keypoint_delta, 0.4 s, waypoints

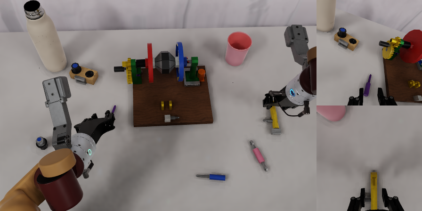R 296 731 434, 0 96 29, 100 1 -5, 31. L -135 708 390, 12 60 79, 95 -30 8, 27. Camera 774, 0 86 51, 100 0 0

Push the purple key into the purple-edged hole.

R502499500498500501507499500 L497521486517511485505493506
